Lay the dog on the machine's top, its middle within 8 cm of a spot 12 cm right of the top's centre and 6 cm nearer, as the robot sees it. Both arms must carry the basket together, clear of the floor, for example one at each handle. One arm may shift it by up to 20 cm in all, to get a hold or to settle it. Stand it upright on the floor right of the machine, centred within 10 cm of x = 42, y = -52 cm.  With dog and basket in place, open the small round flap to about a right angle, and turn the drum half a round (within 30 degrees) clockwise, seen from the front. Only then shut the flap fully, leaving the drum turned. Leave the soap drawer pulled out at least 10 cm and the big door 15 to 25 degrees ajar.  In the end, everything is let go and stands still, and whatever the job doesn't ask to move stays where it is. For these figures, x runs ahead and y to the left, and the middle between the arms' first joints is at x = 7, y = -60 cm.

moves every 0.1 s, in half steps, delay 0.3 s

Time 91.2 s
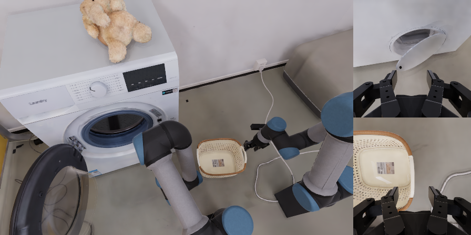C558 R606783370486599498599514507051 L475820363490579560599501515051

L532500482501510498500
L534500483501510498500
L536498484501512498500
L537498486501510498500
L536498490498510499500
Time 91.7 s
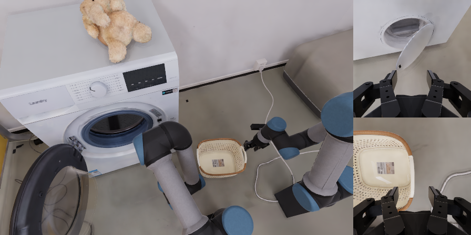C558 R606783370486599498599514507051 L480820358493579561599501510051

L537498493498510499500
L536498495496508499500
L537496497496506499500
L537496499496504500500
L536496501496504500500
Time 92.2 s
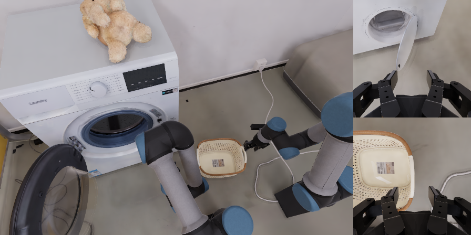C558 R606783370486599498599514507051 L487820355497581559600500504051

L533496504
L532496506496502499500
L529494507
L527494508497502501500
L522494509
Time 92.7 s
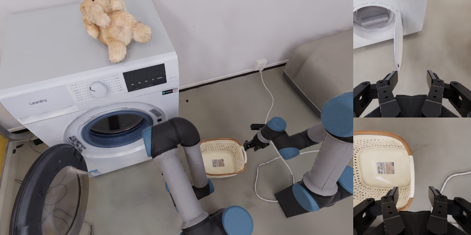C558 R606783370486599498599514507051 L495821354499583555600500502051

L520494510499502502500
L515494510
L514494509
L506494507
L502492505
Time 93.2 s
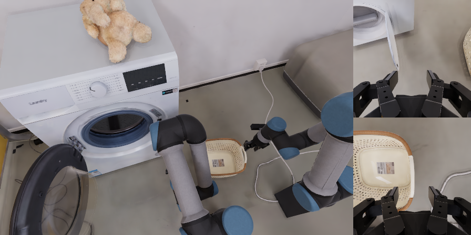C558 R606783370486599498599514507051 L500820354500585553600500501051

L499482502
L503470499
L503468497
L504468495
L503468493
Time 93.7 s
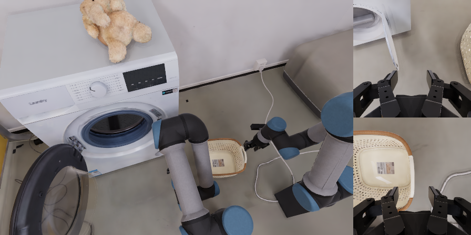C558 R606783370486599498599514507051 L502819354500585553600500501051

L503470493
L503470493500500500493
L503470493500500500493
L503470493500500500494
L501470492500500500478
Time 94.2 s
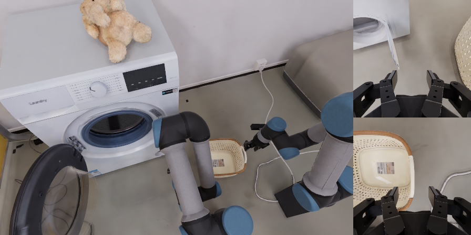C558 R606783370486599498599514507051 L502813352500585553600500501050

L500468494500500500478
L500470494500500500479
L500470494500500500472
L500470494500500500478
L500470494500500500479
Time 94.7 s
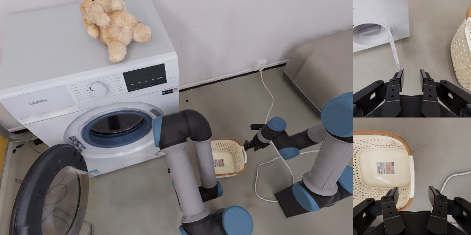C558 R606783370486599498599514507051 L503806351500585553600500500025

L500482496500498500494
L500492496
L499498497
hold
hold
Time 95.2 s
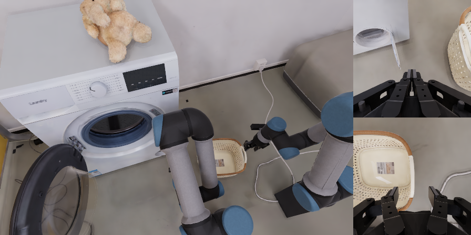C558 R606783370486599498599514507051 L503801350499585553600500501001

L492496503
L470480517505496498499
L436456533511488498499
L398428543518482498499
L366398543522478500499
L340368533525478501499
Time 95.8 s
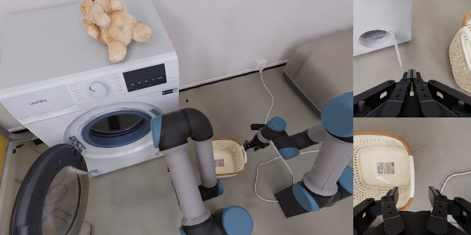C558 R606783370486599498599514507051 L500799351499584554600499503001

L325342515526476504499
L323324488523476507499
L337318468521476508499
L361328454518480509499
L396360452516484508499
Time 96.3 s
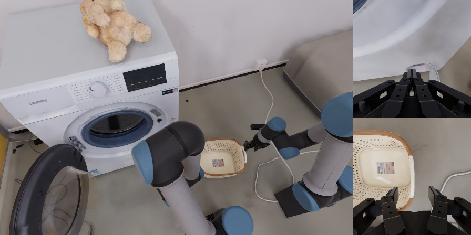C558 R606783370486599498599514507051 L468773358488574567598498519001

L435406463511490506499
L471456480506496502499
L491486495
hold
hold
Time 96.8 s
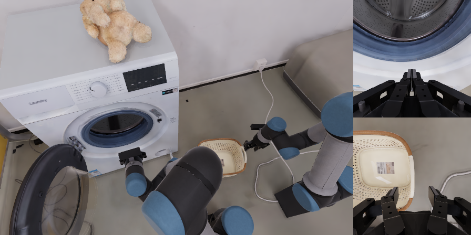C558 R606783370486599498599514507051 L443742350476564572595500532001

hold
L490502522503500499499
L467514575510500491499
L444532643518500481499
L436552692523502472499
L446568704525502469499
